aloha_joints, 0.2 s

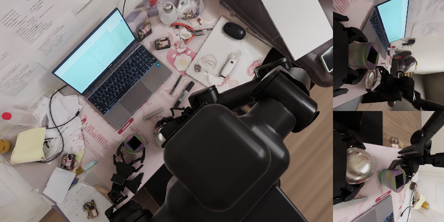R joints 6 -37 61 -113 0 30 18, 169 33 21, 12 70 -71, 98 -17 0, 94. L joints 26 24 -12 -69 14 -44 -55, 235 137 54, 42 -90 -14, -91 -42 0, 83. Camera 142 37 1217, 8 -8 -99, -73 -69 0
[0.450, 0.415, -0.203, -1.204, 0.236, -0.765, -0.961, 0.79, 0.107, -0.653, 1.069, -1.973, -0.003, 0.515, 0.312, 0.90]

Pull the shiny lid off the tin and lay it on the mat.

[0.450, 0.415, -0.203, -1.204, 0.236, -0.765, -0.961, 0.68, 0.108, -0.639, 1.076, -1.933, 0.002, 0.488, 0.307, 0.78]
